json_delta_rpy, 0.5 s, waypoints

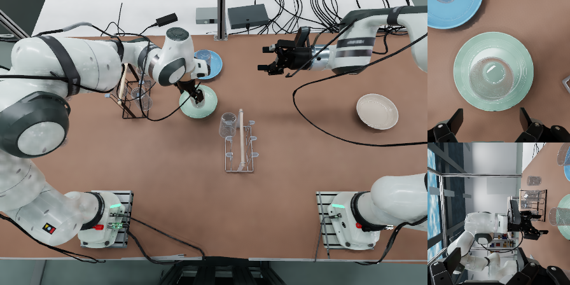R 508 -125 345, 1 100 0, 0 0 -100, 88. L 489 158 123, -1 1 -100, -60 -80 0, 89. Camera -10 29 936, 32 2 -95, 0 -100 -2

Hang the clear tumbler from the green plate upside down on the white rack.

{"right": {"position": {"x": 0.2, "y": -0.1, "z": -0.2}, "grip": 1.00}, "left": {"position": {"x": 34.9, "y": -25.7, "z": -45.3}, "rotation": {"roll": -0.9, "pitch": -0.1, "yaw": -0.1}}}
